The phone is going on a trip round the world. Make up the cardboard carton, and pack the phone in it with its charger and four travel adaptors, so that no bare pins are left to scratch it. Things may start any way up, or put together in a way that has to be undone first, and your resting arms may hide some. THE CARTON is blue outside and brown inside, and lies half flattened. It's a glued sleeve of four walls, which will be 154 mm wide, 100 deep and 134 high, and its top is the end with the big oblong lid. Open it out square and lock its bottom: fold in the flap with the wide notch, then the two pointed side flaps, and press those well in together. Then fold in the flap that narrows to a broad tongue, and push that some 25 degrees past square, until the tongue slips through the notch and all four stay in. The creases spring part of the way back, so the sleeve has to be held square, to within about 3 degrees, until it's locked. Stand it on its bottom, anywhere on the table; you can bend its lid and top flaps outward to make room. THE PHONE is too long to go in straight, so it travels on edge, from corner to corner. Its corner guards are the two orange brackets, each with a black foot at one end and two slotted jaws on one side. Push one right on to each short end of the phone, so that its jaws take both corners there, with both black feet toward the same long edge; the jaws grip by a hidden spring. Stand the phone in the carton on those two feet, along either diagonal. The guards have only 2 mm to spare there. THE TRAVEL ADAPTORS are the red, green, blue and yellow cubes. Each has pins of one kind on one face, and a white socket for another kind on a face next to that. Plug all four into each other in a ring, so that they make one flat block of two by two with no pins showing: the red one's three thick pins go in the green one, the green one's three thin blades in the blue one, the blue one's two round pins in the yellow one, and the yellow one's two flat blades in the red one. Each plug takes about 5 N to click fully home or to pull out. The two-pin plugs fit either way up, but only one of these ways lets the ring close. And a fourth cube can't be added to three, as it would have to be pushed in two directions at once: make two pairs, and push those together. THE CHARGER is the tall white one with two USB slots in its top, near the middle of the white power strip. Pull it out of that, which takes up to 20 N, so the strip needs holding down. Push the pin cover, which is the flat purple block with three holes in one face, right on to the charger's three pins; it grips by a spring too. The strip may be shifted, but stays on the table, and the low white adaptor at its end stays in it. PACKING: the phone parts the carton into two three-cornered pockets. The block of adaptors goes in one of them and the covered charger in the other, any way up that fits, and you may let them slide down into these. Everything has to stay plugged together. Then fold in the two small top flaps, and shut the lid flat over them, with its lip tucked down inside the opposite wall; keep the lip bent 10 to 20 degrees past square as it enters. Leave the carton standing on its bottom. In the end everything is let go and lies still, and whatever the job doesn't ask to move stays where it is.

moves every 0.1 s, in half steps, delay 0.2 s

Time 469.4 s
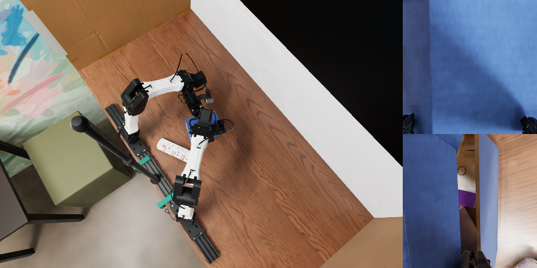C572 R513799350513595529529525408000 L506799369539572442522432430063

R499496502
hold
hold
hold
R498500499 L500502500
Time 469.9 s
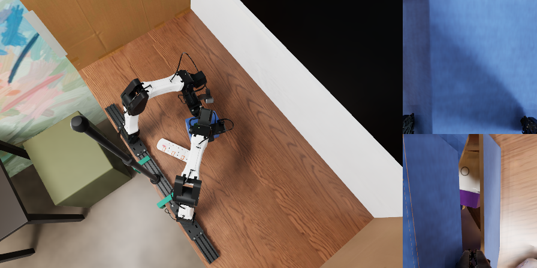C572 R513799351513595530529525408000 L506799369539572442522432430063

R500502497 L500506500
R500504497 L500510500
R501504496 L500512500
R501504496 L500516500
R501504496 L500520500
R502504494 L499522502
R502504494 L497526500
R503506492 L496528502
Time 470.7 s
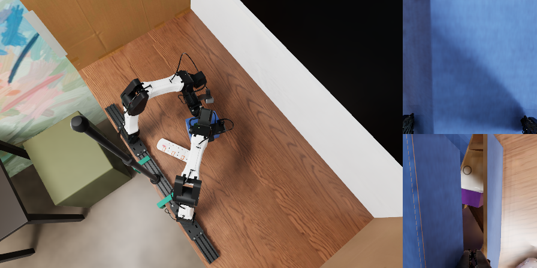C572 R512799351512595530529526408000 L506800369540571442521431430063

R504506491 L494530501503500507500
R505506489 L493532503503500507500
R504504488 L493534503503500507500
R503500492 L492534501501500508500
R502496494 L492534501503500510500
